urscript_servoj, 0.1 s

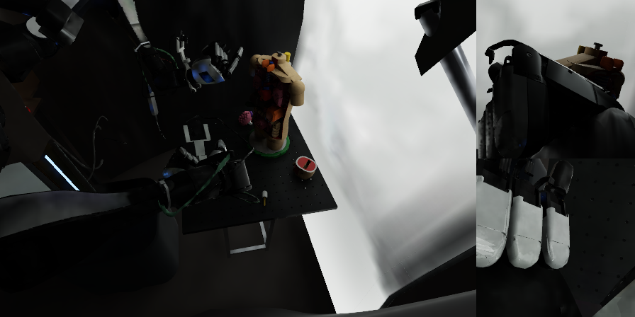R joints -17 -56 75 45 -94 71, 353 -115 150, 55 57 -62, 81 -18 56, 79, tips 46 133 77, 52 28 83, 28 80 14, 41 79 -2, 54 79 -14. L joints 43 -60 48 -22 -70 -162, 491 199 265, 84 52 -16, 54 -78 31, 76, tips 35 -126 76, 36 -24 80, 23 -73 15, 37 -72 0, 52 -72 -12. Camera 352 -564 630, 14 64 -76, 97 -23 -2
servoj([-0.2937, -0.9832, 1.3162, 0.7893, -1.6355, 1.2414]) # right
rq_move(44) # right
set_thumb([0.046, 0.133, 0.077]) # right
set_index([0.052, 0.028, 0.083]) # right
set_middle([0.028, 0.080, 0.014]) # right
set_ring([0.041, 0.079, -0.002]) # right
set_little([0.054, 0.079, -0.014]) # right
servoj([0.7528, -1.0467, 0.8453, -0.3858, -1.2201, -2.8194]) # left
rq_move(60) # left
set_thumb([0.035, -0.126, 0.076]) # left
set_index([0.036, -0.024, 0.080]) # left
set_middle([0.023, -0.073, 0.015]) # left
set_ring([0.037, -0.072, 0.000]) # left
set_little([0.052, -0.072, -0.012]) # left

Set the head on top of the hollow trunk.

servoj([-0.2625, -1.0007, 1.3138, 0.6391, -1.6330, 1.1922]) # right
rq_move(48) # right
rq_move(45) # left
set_thumb([0.035, -0.125, 0.076]) # left
set_index([0.037, -0.025, 0.080]) # left
set_little([0.053, -0.072, -0.012]) # left
